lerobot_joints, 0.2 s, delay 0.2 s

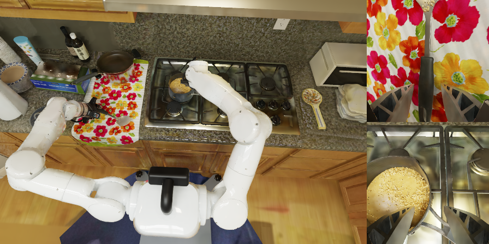R joints 41 -77 -47 -73 177 35 -41, 623 -77 161, 50 2 -87, 3 -100 0, 37. L joints 114 22 -93 -86 -12 -21 -37, 502 454 27, 47 -16 -87, -79 36 -49, 36. Camera -86 -45 1087, 46 1 -89, 5 -100 1
{"right_j1.pos": 41.0, "right_j2.pos": -77.3, "right_j3.pos": -47.5, "right_j4.pos": -72.6, "right_j5.pos": 176.7, "right_j6.pos": 35.0, "right_j7.pos": -41.2, "right_grip.pos": 43, "left_j1.pos": 114.4, "left_j2.pos": 22.2, "left_j3.pos": -92.9, "left_j4.pos": -86.2, "left_j5.pos": -11.6, "left_j6.pos": -21.2, "left_j7.pos": -36.6, "left_grip.pos": 41}

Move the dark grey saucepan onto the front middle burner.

{"right_j1.pos": 31.3, "right_j2.pos": -76.9, "right_j3.pos": -42.6, "right_j4.pos": -67.6, "right_j5.pos": 169.6, "right_j6.pos": 33.9, "right_j7.pos": -41.9, "right_grip.pos": 44, "left_j1.pos": 100.5, "left_j2.pos": 24.7, "left_j3.pos": -86.8, "left_j4.pos": -88.9, "left_j5.pos": -13.3, "left_j6.pos": -17.0, "left_j7.pos": -47.2, "left_grip.pos": 42}
